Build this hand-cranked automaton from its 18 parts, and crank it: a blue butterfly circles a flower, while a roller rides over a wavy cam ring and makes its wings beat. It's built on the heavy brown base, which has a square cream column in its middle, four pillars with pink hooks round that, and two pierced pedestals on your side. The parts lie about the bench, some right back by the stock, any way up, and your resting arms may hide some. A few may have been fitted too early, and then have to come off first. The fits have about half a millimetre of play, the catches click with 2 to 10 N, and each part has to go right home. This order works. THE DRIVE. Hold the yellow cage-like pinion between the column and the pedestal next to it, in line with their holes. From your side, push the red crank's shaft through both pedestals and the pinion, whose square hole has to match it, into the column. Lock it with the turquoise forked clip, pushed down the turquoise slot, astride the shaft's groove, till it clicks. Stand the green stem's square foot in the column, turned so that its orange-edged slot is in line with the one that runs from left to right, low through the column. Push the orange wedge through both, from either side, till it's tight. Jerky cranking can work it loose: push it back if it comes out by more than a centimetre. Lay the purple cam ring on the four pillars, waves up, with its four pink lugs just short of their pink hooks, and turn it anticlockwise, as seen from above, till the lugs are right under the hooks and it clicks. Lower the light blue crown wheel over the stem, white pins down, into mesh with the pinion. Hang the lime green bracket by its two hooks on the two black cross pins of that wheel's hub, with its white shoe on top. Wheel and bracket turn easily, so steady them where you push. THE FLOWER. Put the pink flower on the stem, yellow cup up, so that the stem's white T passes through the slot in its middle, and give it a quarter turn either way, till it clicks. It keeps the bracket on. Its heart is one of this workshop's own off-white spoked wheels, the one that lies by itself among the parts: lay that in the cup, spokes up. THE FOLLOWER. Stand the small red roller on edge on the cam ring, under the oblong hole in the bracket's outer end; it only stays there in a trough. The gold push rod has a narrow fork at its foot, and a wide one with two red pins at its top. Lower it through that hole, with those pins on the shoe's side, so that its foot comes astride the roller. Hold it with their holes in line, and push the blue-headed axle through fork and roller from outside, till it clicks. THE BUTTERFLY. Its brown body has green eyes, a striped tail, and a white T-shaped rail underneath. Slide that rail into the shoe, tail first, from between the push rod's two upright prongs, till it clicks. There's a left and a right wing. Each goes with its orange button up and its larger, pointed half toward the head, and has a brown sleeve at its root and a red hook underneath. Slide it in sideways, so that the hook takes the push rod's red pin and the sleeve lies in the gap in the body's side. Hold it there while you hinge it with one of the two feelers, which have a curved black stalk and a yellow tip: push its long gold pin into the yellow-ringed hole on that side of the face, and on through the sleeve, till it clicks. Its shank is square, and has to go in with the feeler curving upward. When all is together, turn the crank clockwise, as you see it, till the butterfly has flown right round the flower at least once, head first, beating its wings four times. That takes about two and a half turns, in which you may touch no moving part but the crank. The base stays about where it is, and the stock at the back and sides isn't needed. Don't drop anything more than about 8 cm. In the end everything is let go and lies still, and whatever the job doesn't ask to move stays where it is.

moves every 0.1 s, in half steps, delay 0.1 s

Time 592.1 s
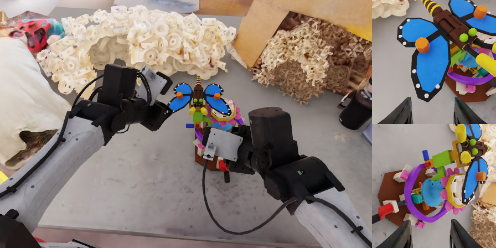C552 R524631338469563571527434570035 L487632363551558564580497440039

R518510501498494537500 L513510455525464492500
R521514503498494537500 L518524448523464492500
R523514502498494537500 L522528448523462492500
R519512505498492537500 L519524458523460492500
R521514505498492537500 L522524460523458490500
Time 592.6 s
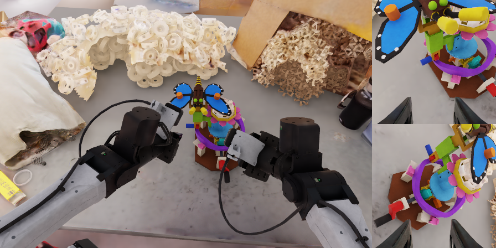C552 R532636337458559569542445572035 L494639350542551575587501451039

R521516507498492537500 L522528464523458490500
R521520507498492537500 L523532466522458488500
R520524509498492539500 L525538469522458488500
R510514509499492529500 L510524484517464491500
R510514511499492529500 L510524486517466491500
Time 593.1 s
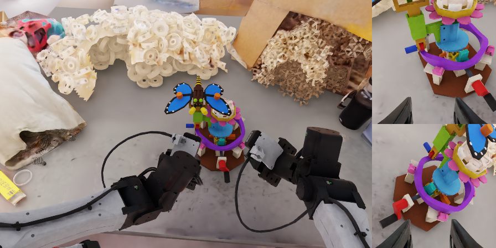C552 R538642337448552568554458573035 L504649340531543585593504464039

R514514512501492530500 L517524483518466489500
R527528514497494533500 L532540470519466491500
R518524509496494527500 L520532476513474494500
R512520510498494527500 L519524483515472491500
R514518512501494528500 L528514487518470487500
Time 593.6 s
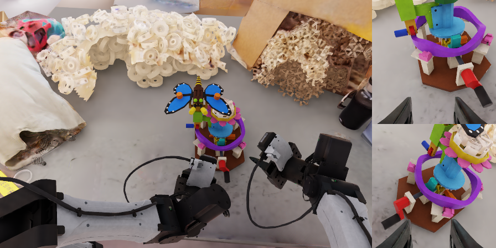C552 R542645338440545567559469574035 L510657336519538591597505478039

R525530514497496533500 L545528478520470488500
R525538516494496536500 L550544473517474493500
R521536517496496537500 L545544476517474493500
R519532517498496537500 L541542481515476495500
R522544523498496539500 L538546486514482498500
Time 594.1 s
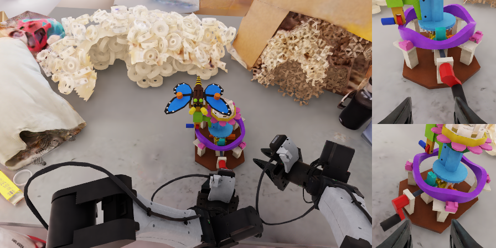C552 R547653341433536566565486574035 L524666332509531595600499490039

R523554531499498541500 L533554490511486502500
R518546525499498533500 L517542495509490505500
R509546529504496522500 L504530501507492507500
R506540536510496512500 L492518503507494507500
R502548536510496509500 L489514506508496509500
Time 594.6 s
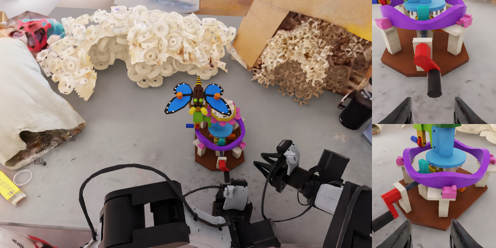C552 R551665346429526565568501574035 L531675331506529596600497495039

R499544529507496505500 L491520508508496509500
R494528523509494503500 L493524509508498509500
R491520520508496501500 L489520508506498511500
R491522520506496501500 L487512506506498511500
R489522518 L484506503506498511500
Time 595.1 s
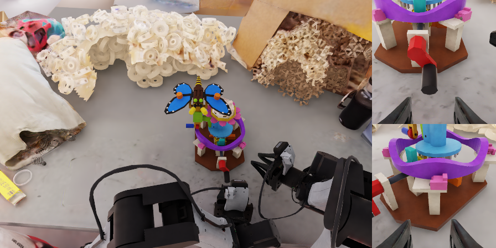C552 R550671350428523565567501574035 L532678332506528596600495495039

R489524518 L484506501506498513500
R491524518 L482506501504498513500
R491524518 L480508501505496515500
R494522515 L482508499504498513500
R494520515 L484508499504498512500
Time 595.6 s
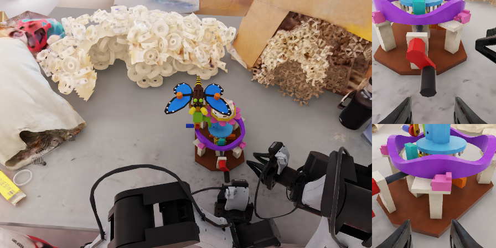C552 R548674352427522564566500575035 L532678333505527596600497496039

R494522515 L488504500501498508500
R494524515 L494502499
R498520512
R502516510
R504512510
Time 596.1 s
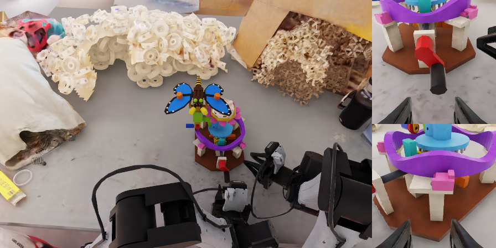C552 R546676353427522565566500575035 L530679333503526596600502496039

R501512508
R501514508 L504498499
R501514508 L504498499
R501512506 L504498499
R501504506 L504498499
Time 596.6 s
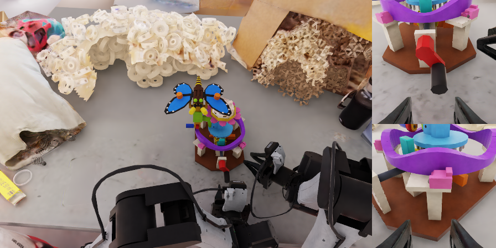C552 R547677354427522565567501575035 L530679333503526596600501497039

R500500502 L504498499
L504498499
hold
hold
hold
